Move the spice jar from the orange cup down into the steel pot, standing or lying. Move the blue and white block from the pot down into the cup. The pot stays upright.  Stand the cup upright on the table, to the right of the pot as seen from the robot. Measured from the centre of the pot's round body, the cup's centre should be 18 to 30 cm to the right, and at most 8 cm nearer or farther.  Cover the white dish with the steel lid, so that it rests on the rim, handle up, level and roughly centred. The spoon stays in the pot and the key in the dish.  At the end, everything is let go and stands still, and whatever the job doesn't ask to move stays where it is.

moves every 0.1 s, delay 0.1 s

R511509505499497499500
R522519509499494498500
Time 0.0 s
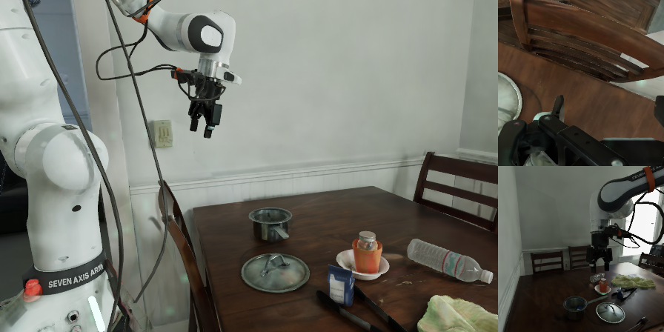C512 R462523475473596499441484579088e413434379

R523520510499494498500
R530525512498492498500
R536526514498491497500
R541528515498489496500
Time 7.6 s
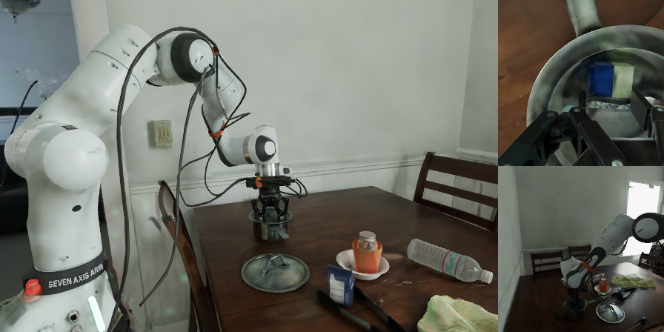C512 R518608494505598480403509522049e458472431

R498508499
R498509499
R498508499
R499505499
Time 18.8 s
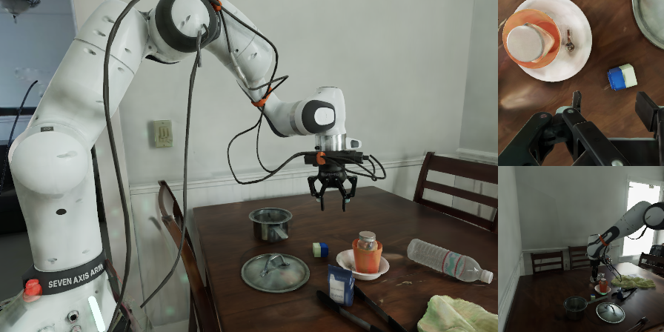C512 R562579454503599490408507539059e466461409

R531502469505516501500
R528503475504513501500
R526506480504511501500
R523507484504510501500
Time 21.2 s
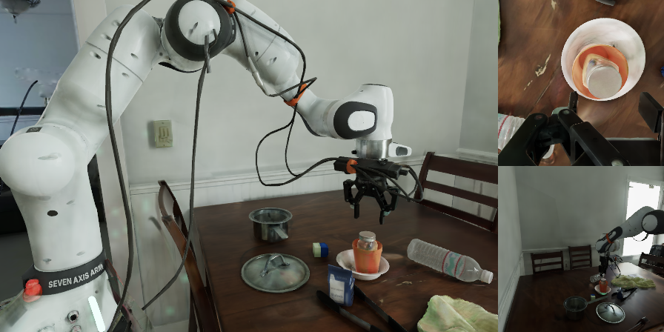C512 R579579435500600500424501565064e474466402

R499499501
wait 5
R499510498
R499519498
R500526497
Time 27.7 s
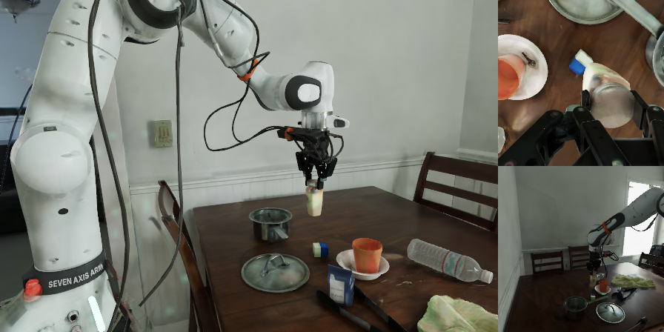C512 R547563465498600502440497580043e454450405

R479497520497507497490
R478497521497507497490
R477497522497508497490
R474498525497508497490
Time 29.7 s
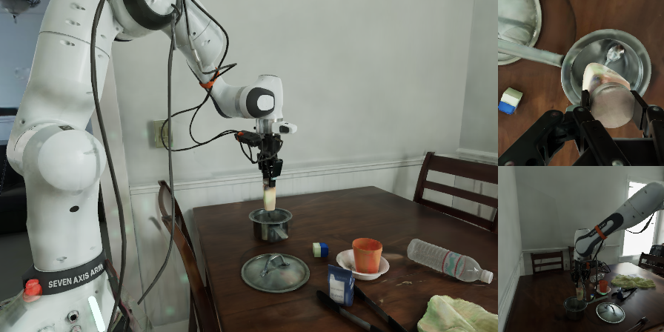C512 R516568491497600502459497591043e445448412

R506504504497502497490
R508503503497502497490
R508502503498502497490
R509502503498502497490
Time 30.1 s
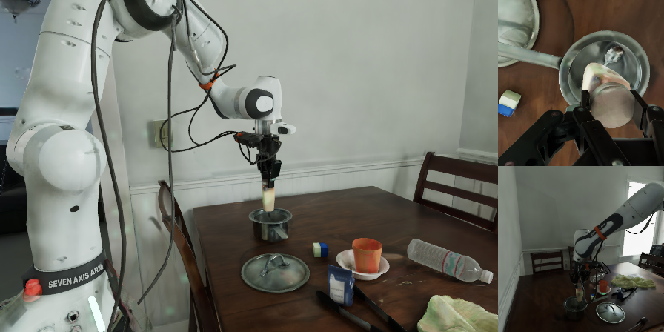C512 R515569492497600502460497592043e445449412

R508502503498502497490
R507502503498501498490
R506501503
R505500503
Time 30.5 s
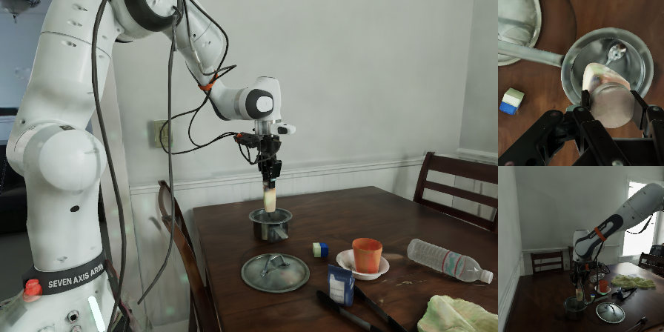C512 R516569492499600501461499592043e445449413

R504500502
R502499501
hold
hold
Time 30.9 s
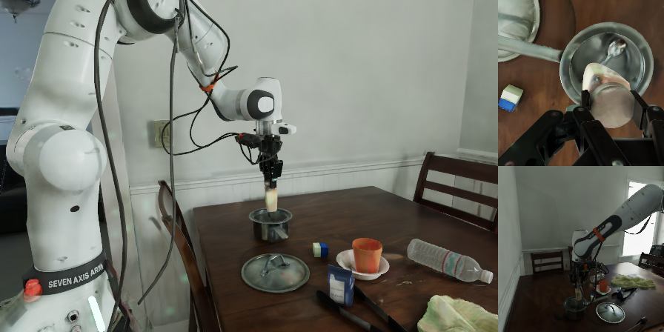C512 R517569493500600501461500592043e446450413

R499499498
R498500498
R498500498
R498500498
R498499498
hold
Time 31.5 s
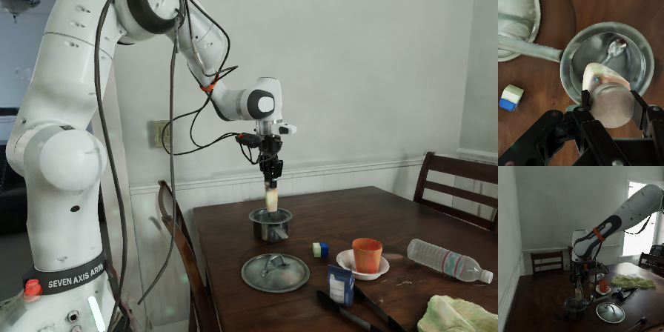C512 R517569493500600500461500592043e446450414

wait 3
R501513500
R502527501
R502541501
R504548502
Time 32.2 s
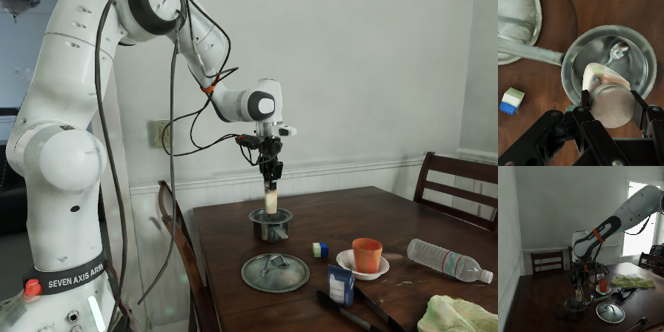C512 R517572492499600499461501592043e447451414

R504543503
R504537503
R504529504502500498490
R504524504502500498490
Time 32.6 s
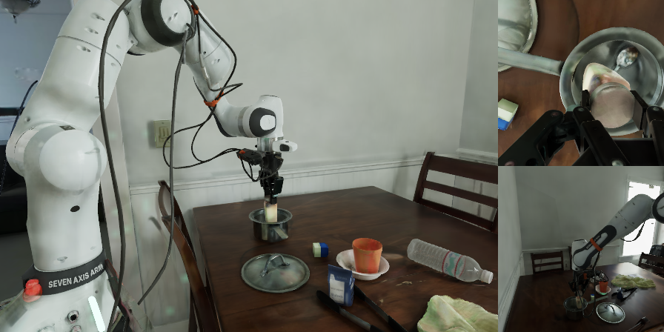C512 R517584492498600498461501592043e450455418

R504520504503500498490
R504516504503500498490
R503514503503500498490
R502513503502500498490
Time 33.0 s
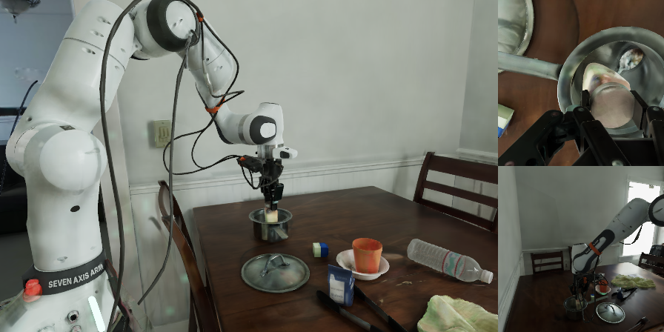C512 R517589492498600498461501592043e452457420

R502513502502500498490
R501513502502500498490
R502513502502500498490
R502511502503500498490
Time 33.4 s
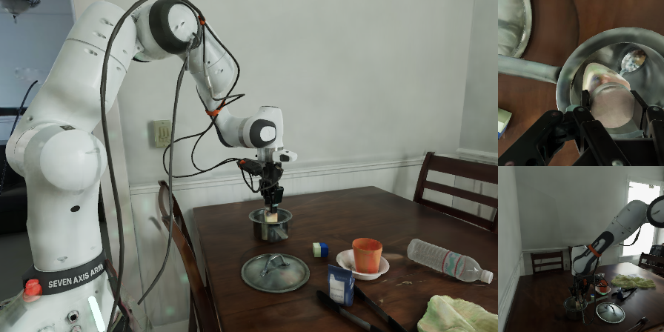C512 R517592492498600498461502592043e452458421

R502508502503500498490
R502506502503500498490
R502504501
R501504501
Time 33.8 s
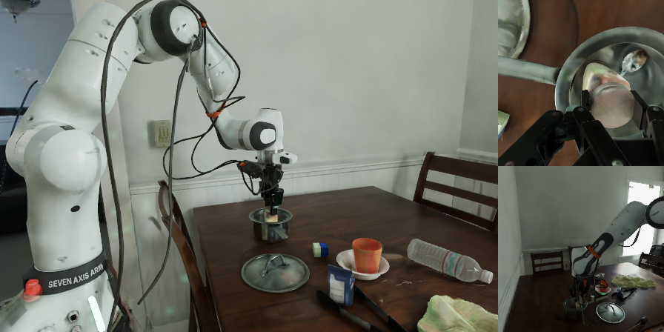C512 R517593492499600498461501592043e453459422

R500504500
R499503499
hold
hold
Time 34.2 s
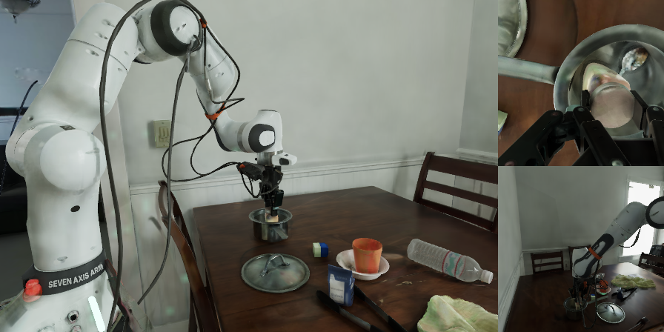C512 R517594492500600500461500592043e453459422

hold
hold
hold
R500499500500500501523
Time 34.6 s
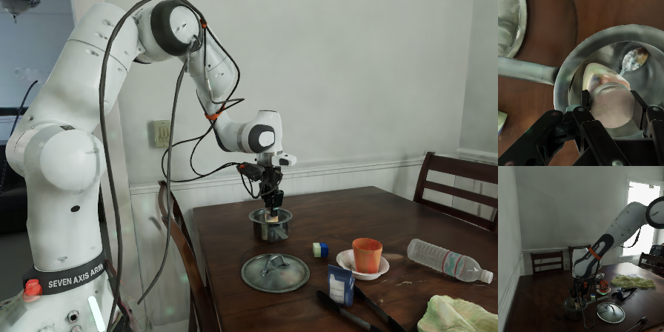C512 R517594492500600500461500592043e453459422

R500499500500500501523
R500499500500500501523
R500499501500500501515
R499499501500500501506
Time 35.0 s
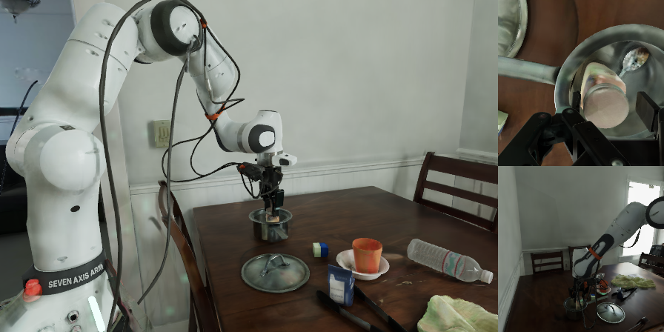C512 R517594492500600500461500592062e453459422

R499499501
hold
hold
hold
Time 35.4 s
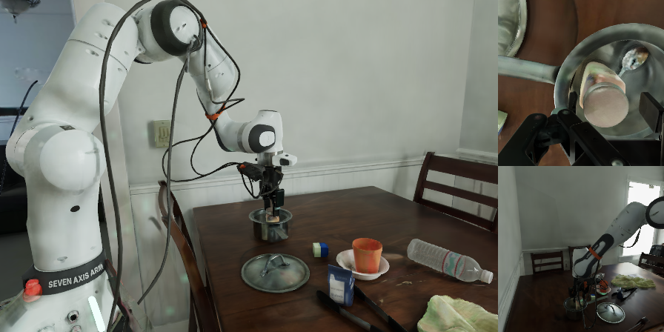C512 R518594492500600500461500592065e453459422

hold
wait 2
R498486498
R496472496
R500458493
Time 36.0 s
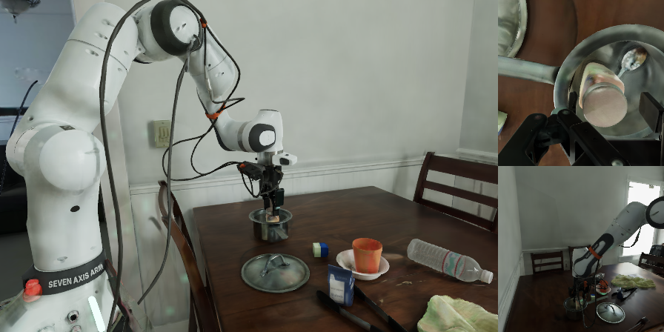C512 R517593492500600500461500592065e452458421

R504450490500502499500
R516462481500505499500
R526479474500508499500
R534495468499510500500
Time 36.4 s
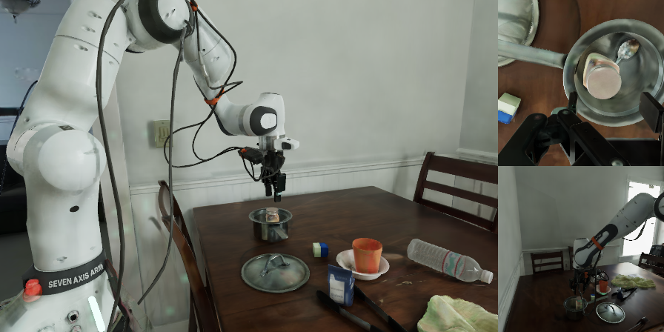C512 R520580490500600501463499593065e450454416

R526504475499507500500
R527507476499507500500
R528507477499508500500
R533508474499509500500
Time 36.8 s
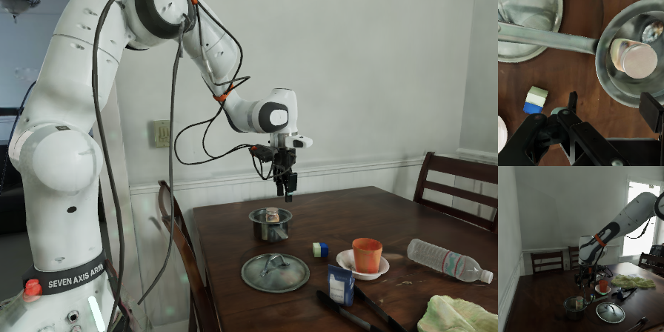C512 R529578482500600500471500596065e452453413

R528508480499507500500
R530509479500508500500
R532509478500509500500
R537510474499510499500
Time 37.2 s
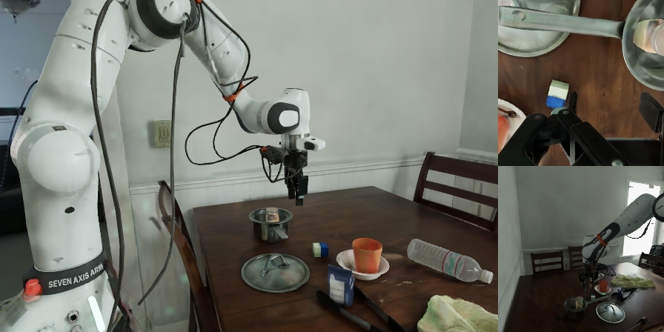C512 R537579474499600501479499598065e454454412

R530509480499507499500
R529517482499508500500
R528525484499510500500
R529530483499511500500
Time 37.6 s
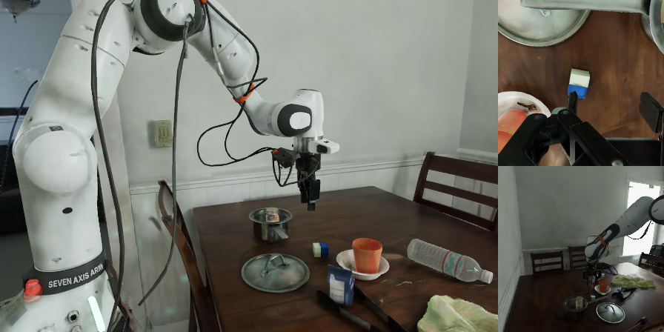C512 R545581467499600501487499599065e458456411

R526527486499510499500
R521528492499510498493
R516527498499509498493
R512526501499508497495
